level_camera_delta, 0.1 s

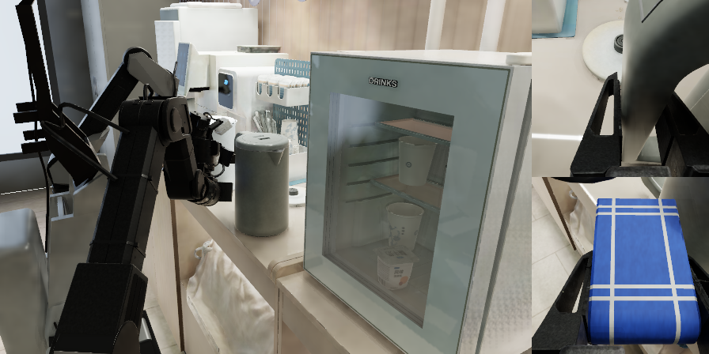R -119 373 932, 9 43 90, 100 0 -10, 52. L -59 344 1120, 81 34 48, 51 0 -86, 19. Camera 494, 0 33 94, 100 -1 0

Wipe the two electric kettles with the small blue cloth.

R504423501500499500459 L493520493497502508481
